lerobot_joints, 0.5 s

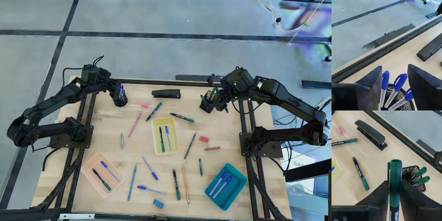R joints -27 61 69 -61 12 14, 158 -238 271, 45 42 -79, 69 -73 1, 10. L joints 60 57 33 -12 11 -1, 252 264 170, 58 -57 -58, -63 -76 13, 27. Camera -298 -6 1039, 42 1 -91, 5 -100 1
{"right_j1.pos": -27.1, "right_j2.pos": 61.5, "right_j3.pos": 69.5, "right_j4.pos": -60.7, "right_j5.pos": 11.6, "right_j6.pos": 14.1, "right_grip.pos": 13, "left_j1.pos": 59.6, "left_j2.pos": 57.3, "left_j3.pos": 33.1, "left_j4.pos": -12.2, "left_j5.pos": 11.4, "left_j6.pos": -0.7, "left_grip.pos": 34}

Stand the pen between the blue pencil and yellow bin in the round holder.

{"right_j1.pos": -27.1, "right_j2.pos": 61.5, "right_j3.pos": 69.5, "right_j4.pos": -60.7, "right_j5.pos": 11.6, "right_j6.pos": 14.1, "right_grip.pos": 0, "left_j1.pos": 37.0, "left_j2.pos": 75.0, "left_j3.pos": 52.7, "left_j4.pos": -28.9, "left_j5.pos": 6.6, "left_j6.pos": 7.2, "left_grip.pos": 34}
